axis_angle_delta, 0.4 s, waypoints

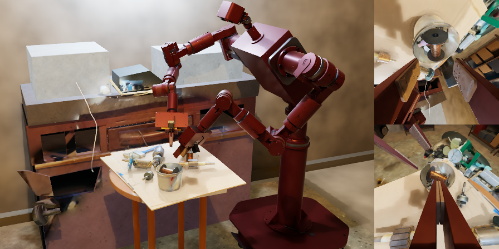R 492 78 159, 27 71 -65, 94 -35 1, 0. L 485 175 150, 54 -28 -80, 74 60 29, 44. Camera 996 1681 857, -32 -88 -34, -94 34 0

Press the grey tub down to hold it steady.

right position: 0.1 0.7 -1.5; rotation: 0.44 0.89 -0.10 0.7
left position: 0.6 -0.2 -0.9; rotation: 0.93 0.27 -0.27 0.2; gripper: 4.5
